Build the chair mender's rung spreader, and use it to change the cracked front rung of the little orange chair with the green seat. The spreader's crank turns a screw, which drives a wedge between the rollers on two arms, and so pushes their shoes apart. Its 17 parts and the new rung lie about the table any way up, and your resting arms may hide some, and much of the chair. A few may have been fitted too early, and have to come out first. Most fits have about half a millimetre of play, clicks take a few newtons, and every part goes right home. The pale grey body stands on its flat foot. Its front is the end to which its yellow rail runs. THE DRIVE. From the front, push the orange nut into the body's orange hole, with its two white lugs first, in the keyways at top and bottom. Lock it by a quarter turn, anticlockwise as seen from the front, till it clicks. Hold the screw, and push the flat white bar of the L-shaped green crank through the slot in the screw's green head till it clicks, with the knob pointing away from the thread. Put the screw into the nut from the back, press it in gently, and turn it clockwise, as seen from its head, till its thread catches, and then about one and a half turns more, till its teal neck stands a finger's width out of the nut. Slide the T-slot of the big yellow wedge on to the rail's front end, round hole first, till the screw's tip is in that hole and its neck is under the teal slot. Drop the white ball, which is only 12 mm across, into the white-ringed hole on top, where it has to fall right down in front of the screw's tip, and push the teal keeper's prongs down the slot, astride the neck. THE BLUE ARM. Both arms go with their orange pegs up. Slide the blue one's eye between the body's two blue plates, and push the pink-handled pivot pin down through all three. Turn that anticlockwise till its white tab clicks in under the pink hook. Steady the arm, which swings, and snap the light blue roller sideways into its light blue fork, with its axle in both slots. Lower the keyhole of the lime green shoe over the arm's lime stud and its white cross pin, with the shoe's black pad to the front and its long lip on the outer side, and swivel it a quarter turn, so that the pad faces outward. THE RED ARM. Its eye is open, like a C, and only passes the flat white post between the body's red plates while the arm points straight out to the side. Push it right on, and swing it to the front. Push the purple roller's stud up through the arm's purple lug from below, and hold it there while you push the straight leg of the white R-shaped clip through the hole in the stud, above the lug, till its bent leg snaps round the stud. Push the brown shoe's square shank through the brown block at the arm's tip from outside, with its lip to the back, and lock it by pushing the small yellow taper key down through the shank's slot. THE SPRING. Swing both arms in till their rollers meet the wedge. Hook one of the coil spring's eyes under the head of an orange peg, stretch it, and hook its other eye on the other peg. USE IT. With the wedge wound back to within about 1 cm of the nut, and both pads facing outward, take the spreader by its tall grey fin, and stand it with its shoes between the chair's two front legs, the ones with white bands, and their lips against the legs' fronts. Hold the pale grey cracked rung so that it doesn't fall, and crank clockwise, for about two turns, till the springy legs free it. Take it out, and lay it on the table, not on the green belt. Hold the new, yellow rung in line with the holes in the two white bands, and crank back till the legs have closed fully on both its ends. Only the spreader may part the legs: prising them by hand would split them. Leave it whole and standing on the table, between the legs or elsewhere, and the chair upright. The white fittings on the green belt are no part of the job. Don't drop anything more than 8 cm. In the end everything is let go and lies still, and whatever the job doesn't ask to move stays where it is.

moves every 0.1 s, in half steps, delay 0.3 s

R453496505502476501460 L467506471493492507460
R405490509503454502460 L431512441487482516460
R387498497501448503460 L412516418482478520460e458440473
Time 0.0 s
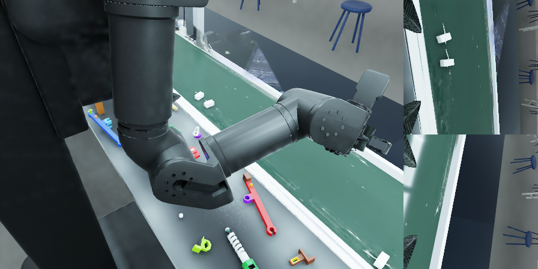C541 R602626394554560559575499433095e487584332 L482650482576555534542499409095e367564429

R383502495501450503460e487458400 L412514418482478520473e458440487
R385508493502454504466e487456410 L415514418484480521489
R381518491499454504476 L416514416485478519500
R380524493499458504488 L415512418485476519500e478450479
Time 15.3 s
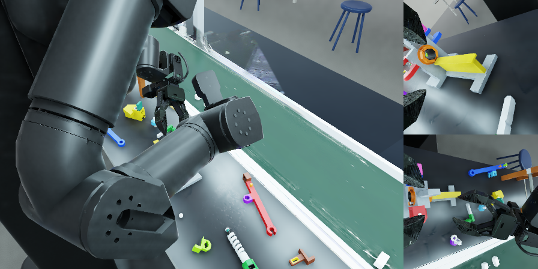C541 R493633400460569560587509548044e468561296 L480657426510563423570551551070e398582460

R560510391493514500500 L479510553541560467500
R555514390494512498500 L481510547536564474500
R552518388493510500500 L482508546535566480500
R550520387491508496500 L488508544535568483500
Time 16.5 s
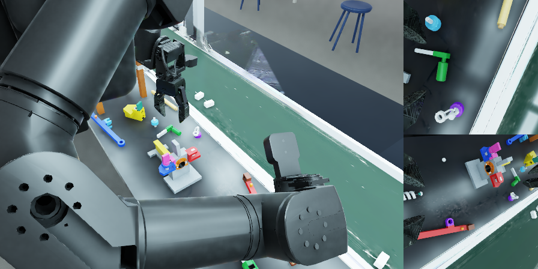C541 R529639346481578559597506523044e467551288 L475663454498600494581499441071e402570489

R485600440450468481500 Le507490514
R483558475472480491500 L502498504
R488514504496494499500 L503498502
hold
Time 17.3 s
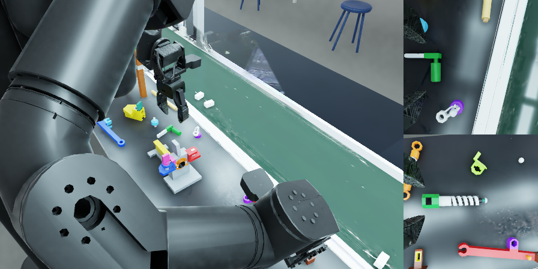C541 R531660326489597523591501541044e471550287 L476663455500600501573500432071e405568491

hold
hold
hold
hold
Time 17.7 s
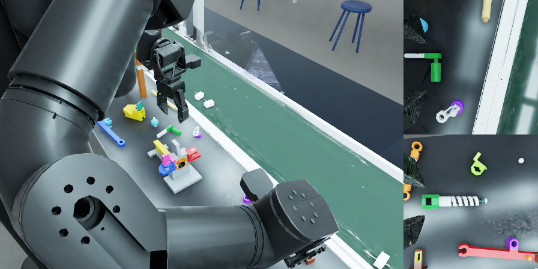C541 R530660326488597523591501541044e471550287 L476663455500600501573501432071e405568491

R498518506 L500518500
R498534511 L502534501497500501500
R499528509 L499530502
R502524508 L499526502
R501524506 L501526498
R500524507 L499526497
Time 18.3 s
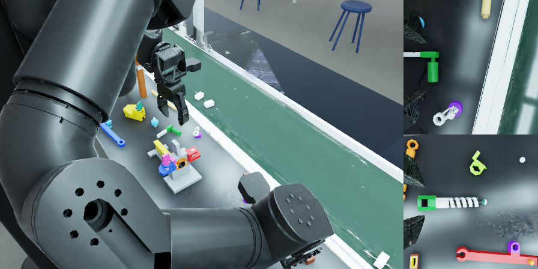C541 R529664327488597523591502541044e472552288 L476667455500600500573500432071e406569491

R501516506 L500518500
R501514506 L498514499
R501514506 L498514499
R501514506 L498516499
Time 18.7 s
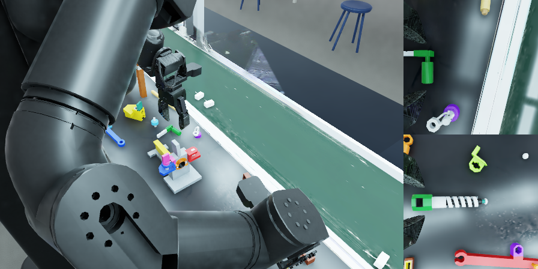C541 R529668328488597523591502541044e473554289 L476672455500600500574500432071e407570490

R501514506 L498516499
R501512503 L498514499
R501508503 L499508497
R502504501 L501504498
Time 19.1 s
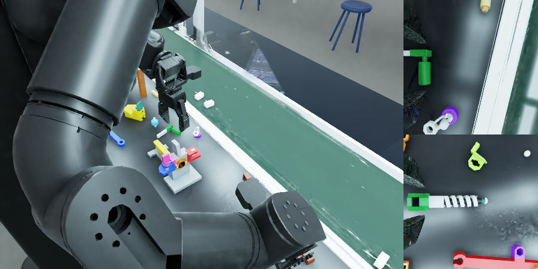C541 R529671329488597523591502541044e474555290 L476674456500600500574500432071e408571489

R502500501500498500460 L501502498500502500460
R502500501500498500460 L500502500500502500460
R502500501500498500465 L498502499499500502460
R502500501500500500473 L497502501499500502460
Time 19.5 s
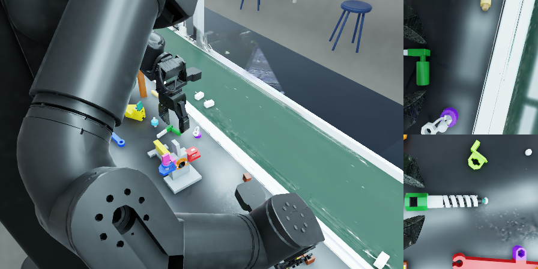C541 R529672329488597523591502541040e475556290 L476676456500600500573500432068e408571489

R502500501500500500473 L498502499500500500460
R500500500500500500473 L498502499500500500460
hold
hold
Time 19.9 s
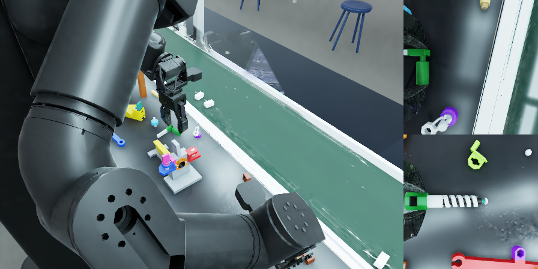C541 R529672330488597523591502541028e475556290 L476676455500600499573500432054e408571489

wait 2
R500470507
R500438514501498498490
R503434550504496493490
R497450577505494492490
R493456601510490488490
R492460607513490484490
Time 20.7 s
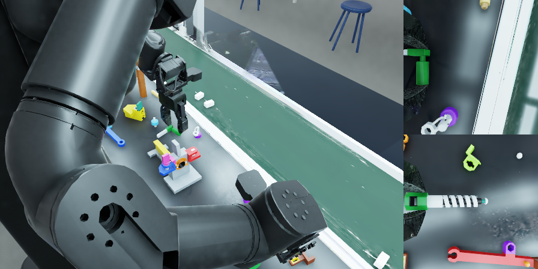C541 R529665332488597523591501542028e472554289 L476676455500600500573500432054e408571489

R487464607518490480490
R483464609521488475490
R476466606523486472490
R472468608528486473490
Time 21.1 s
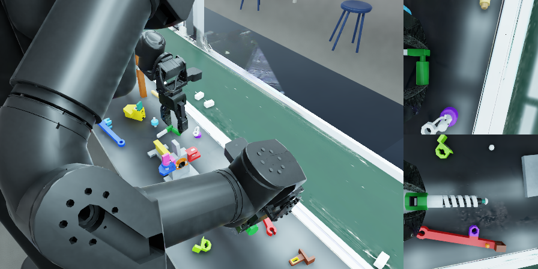C541 R529657351497596529587488548028e467554291 L476676455500600500573500432054e408571489

R465470604529484471490 L503468495498498499490
R465470601528482465490 L508436491497498498490
R454470599530478462490 L540424476485494486490
R450468598531476460490 L566430462475492476490
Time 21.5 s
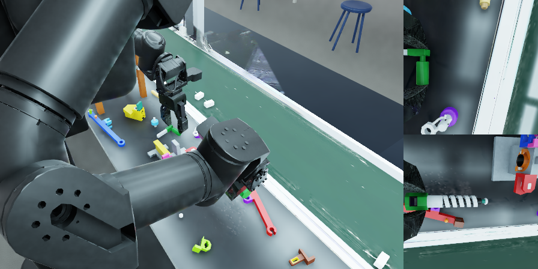C541 R526650373513588546576462552028e460554293 L476675455500600499573500432054e408571489

R444472592529472457490 L573432455470490476490
R442470591528468454490 L576432454470490476490
R436474580520464448490 L577434452469488475490
R437476571511464443490 L576434454469488475490
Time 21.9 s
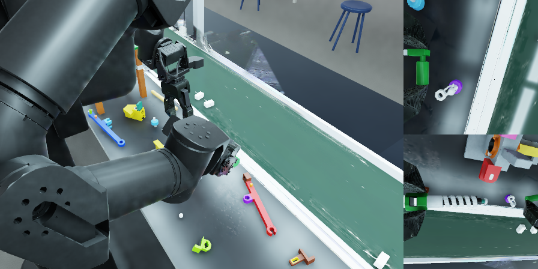C541 R519643393529569566550430551028e454552294 L485662449510599487575484436054e406569491

R438480555502466442490 L574434453468490476490
R439482541496466440490 L575432451468490476490
R440484533492468440490 L576432450468490476490
R437486530490468438490 L575434451467492478490e511522476
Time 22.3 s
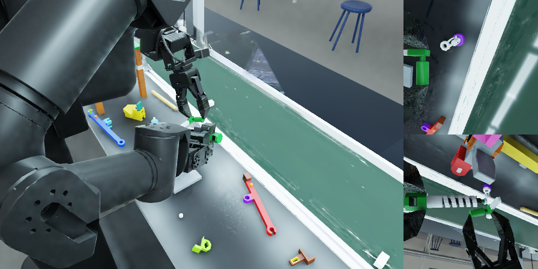C541 R508638408533548581504413550028e452553296 L500649438529590467575457449054e405568492

R459492519496482466490e504504501 L545462472482496488490e508518481
R484500506499496494490e509504497 L516488494495498497490
hold
R501496503
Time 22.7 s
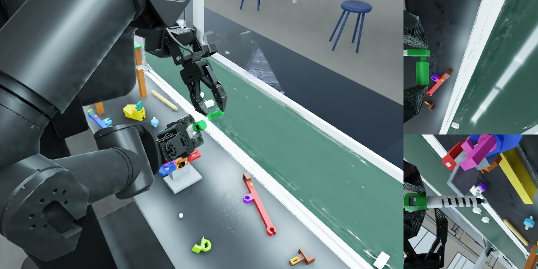C541 R497635414533539586457425550028e450553298 L514636428544575450569436465054e407571489

L502496501
L502496501
hold
hold
